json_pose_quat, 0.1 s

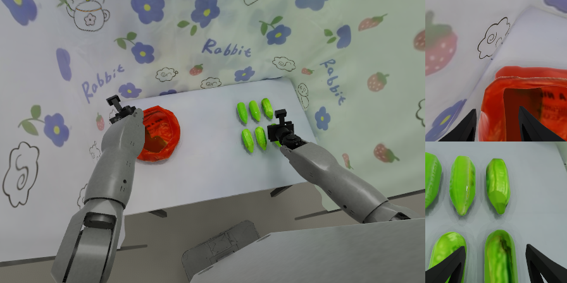R 483 -446 97, 70 -32 -64, -30 -94 14, 60. L 754 177 169, 54 28 -79, 26 -95 -16, 40. Base. Head -26 65. Camera 180 27 954, 38 -18 -91, -43 -90 0
{"right": {"position": [0.483, -0.446, 0.097], "rotation": [0.127, 0.897, -0.110, 0.408], "gripper": 0.060}, "left": {"position": [0.754, 0.177, 0.169], "rotation": [0.119, -0.942, -0.102, -0.298], "gripper": 0.040}, "base": [0.000, 0.000, 0.000], "head": [-0.446, 1.140]}

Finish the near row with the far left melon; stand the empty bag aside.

{"right": {"position": [0.483, -0.446, 0.098], "gripper": 0.061}, "left": {"position": [0.754, 0.175, 0.175], "rotation": [0.121, -0.935, -0.099, -0.317]}, "head": [-0.446, 1.139]}
